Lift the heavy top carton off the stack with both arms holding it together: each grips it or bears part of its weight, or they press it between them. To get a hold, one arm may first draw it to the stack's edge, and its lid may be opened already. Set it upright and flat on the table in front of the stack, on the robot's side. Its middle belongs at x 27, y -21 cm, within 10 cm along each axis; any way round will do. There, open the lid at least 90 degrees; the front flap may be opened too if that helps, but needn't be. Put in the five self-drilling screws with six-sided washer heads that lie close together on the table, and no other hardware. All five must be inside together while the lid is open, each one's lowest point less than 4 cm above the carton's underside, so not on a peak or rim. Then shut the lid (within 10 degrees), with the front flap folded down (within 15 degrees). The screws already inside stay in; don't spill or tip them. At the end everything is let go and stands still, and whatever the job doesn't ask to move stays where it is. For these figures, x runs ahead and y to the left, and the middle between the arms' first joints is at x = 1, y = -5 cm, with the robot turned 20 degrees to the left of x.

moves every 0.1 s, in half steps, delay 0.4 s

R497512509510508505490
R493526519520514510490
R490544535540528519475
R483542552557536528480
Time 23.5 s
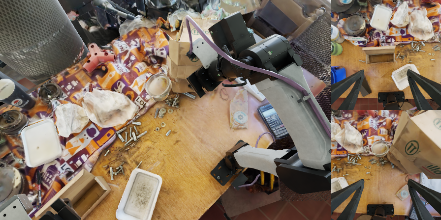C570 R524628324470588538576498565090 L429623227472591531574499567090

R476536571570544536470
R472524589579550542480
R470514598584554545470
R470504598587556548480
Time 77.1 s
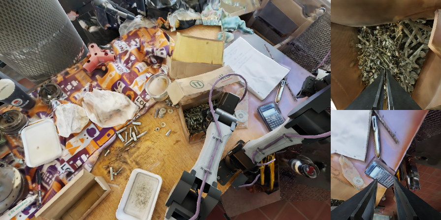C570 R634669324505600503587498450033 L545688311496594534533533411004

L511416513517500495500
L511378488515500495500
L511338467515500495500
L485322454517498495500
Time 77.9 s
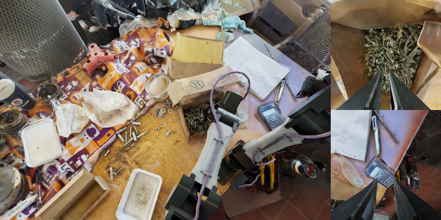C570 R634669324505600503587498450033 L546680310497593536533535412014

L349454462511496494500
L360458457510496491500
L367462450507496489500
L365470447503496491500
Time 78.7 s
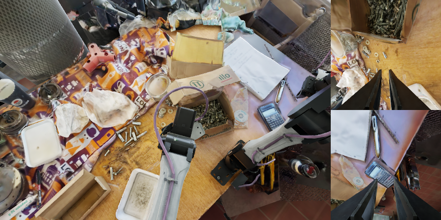C570 R634669324505600503587498450033 L504666286494595531542531415014

L369522439496476499500
L370528443496472501500
L367532446499468503500
L390538458496474501500
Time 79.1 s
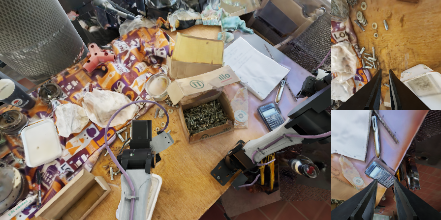C570 R634669324505600503587498450033 L478669275493597524554524419014

L414550467492480501500
L456562480486492496500
L485568486481500493500
L499550492486504496500
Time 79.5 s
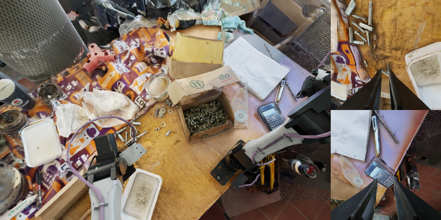C570 R634669324505600503587498450033 L456678262490599513569517430014

L499530496493504498500
L497508503
L496498506
L496496506
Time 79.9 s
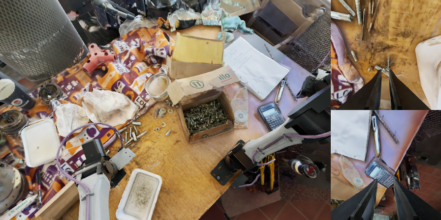C570 R634669324505600503587498450033 L449690257494600501575505434014

L497496503
L497496503
L497496503
L497496503
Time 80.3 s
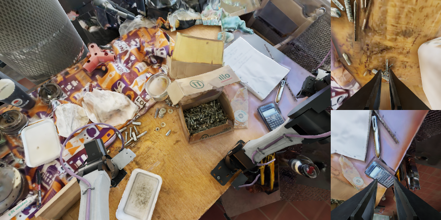C570 R634669324505600503587498450033 L449692257494600500575505434014

L496496501
L498496501
L498496501
L498496501
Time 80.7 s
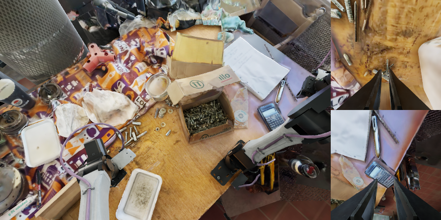C570 R634669324505600503587498450033 L448692258494600501574505433014

L498496501
L499496503
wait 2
L500502500497498499500
L499506498
L501512497495498497500
L503516495495500497500
L503518495492500496500
L504518494492500496500
L503518495492500496500
L503514495495500497500
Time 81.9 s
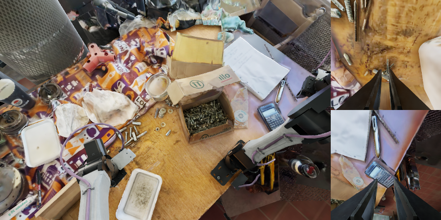C570 R634669324505600503587498450033 L448692257494600501574505433014

L503512497
L501510497
L501510497
L501510497
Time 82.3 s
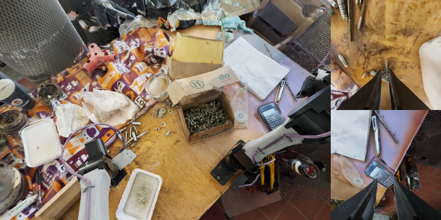C570 R634669324505600503587498450033 L449694257495600499574503433014

L501510497
L501508497
L502504499
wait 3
L500500500500500500495
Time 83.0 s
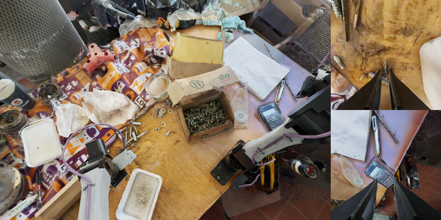C570 R634669324505600503587498450033 L449695256495600497574501433014

L500500500500500500495
L500500500500500500495
L500500500500500500495
L500500500500500500495
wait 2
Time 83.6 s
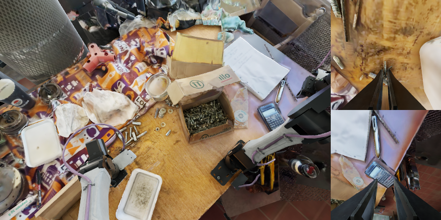C570 R634669324504600503587498450033 L449695256495600497574501433006

hold
L500500500500500500508
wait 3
L499492503503500501500
L497486505
L495468510510500505500
L492450515517500507500
L491416524528500514500
L491386532537500518500
L534386548532508515500
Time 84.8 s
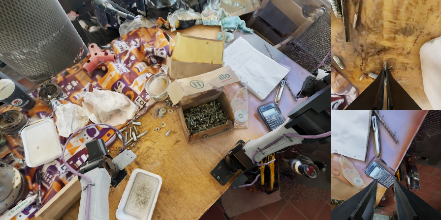C570 R634669324504600503587498450034 L449695257495600497574502433004

L578398559523518512500
L624418572511526507500
L641428573504528505500
L645434567502524506500
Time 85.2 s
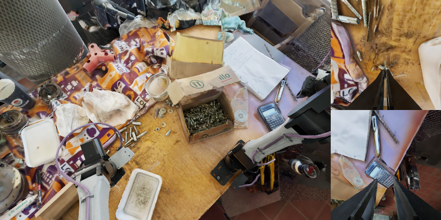C570 R634669324504600503587498450034 L447684260489599510573515433004

L644448563500520506500
L647468554503516510500
L649476551508512512500
L649478553513508515500
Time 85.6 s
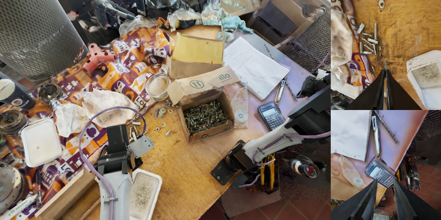C570 R634669324504600503587498450034 L467670273488597520558524422004

L649478559518506515500
L645482567519506515500
L641488566521506514500
L625504569516500512500
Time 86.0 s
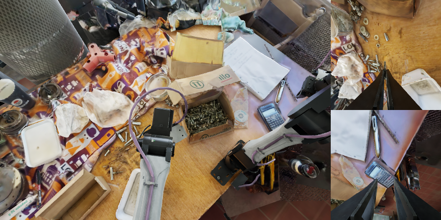C570 R634669324504600503587498450034 L495664284487596525543528414004

L613520571511494507500
L575546570506490504500
L543568562501488504500
L506580551499490504500
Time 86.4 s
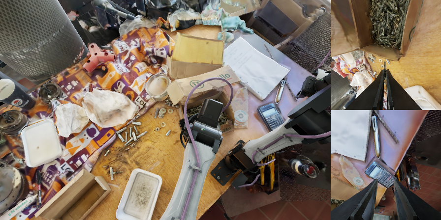C570 R634669324504600503587498450034 L522663295484592535532538413004

L495578550503492503500
L491556543506494500500
L494532542510494499500
L502510531510498499500
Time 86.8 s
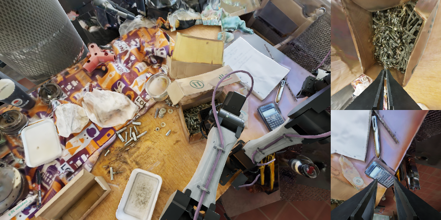C570 R634669324504600503587498450034 L537674306482592535531540414004

L505498523510498499500
L506492519508498499515
L504490518508498499515
L505470503508498499509
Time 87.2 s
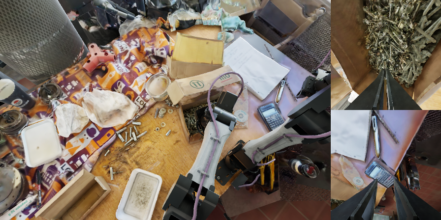C570 R634669324504600503587498450034 L535683310480592534533539414004

L503452484
L502410461
L500368441
L470350434508498498500
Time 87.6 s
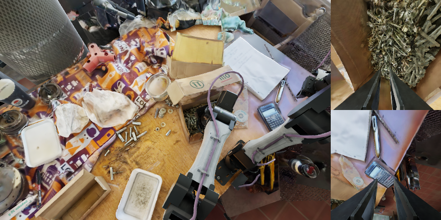C570 R634669324504600503587498450034 L536683311480592535534540415018

L437358434510498497500
L384406428501498496500
L348448431492500494500
L334480427481506487500
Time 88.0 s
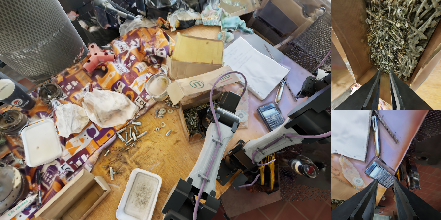C570 R634669324504600503587498450034 L535676306480592534533539414018

L342490427479512481500
L357496422478518478500
L367498419478522476500
L374508421482524476500
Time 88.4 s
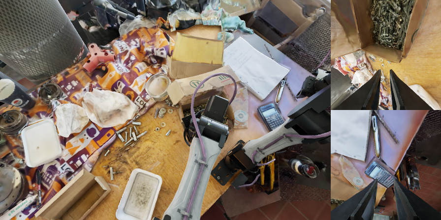C570 R634669324504600503587498450034 L512663292479594528536534413018

L375518418485528480500
L382530420493530483500
L386534427500532485500
L389536437506532487500
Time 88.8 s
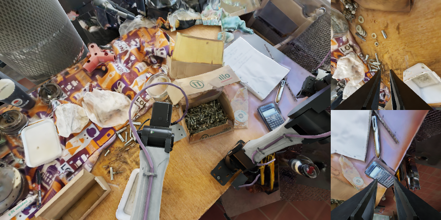C570 R634669324504600503587498450034 L487665282487598516538520410018

L389538447510532491500
L421546462505530490500
L455558472498526486500
L496572482488522483500
